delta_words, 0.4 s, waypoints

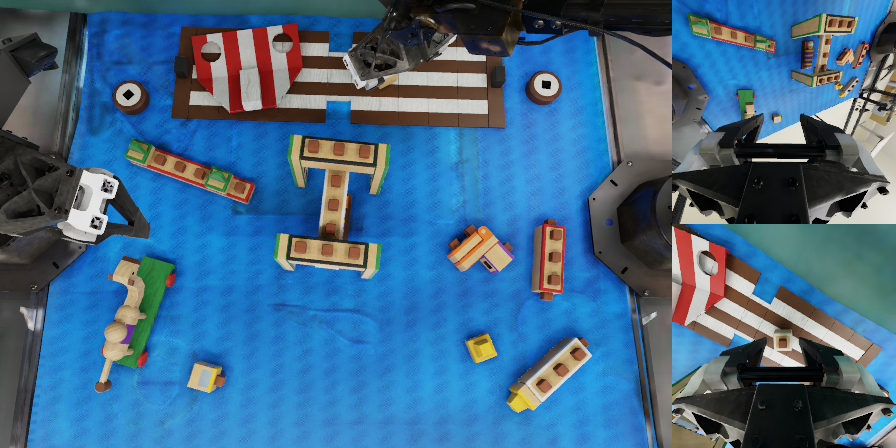R 78 638 378, -13 96 23, 88 1 48, 55. L -219 448 93, 43 90 -10, 88 -44 -15, 59. Camera 678, 0 98 20, 100 0 0

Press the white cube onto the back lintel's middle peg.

R right 2 down 7 tipright 1 open 1 L right 0 open 1
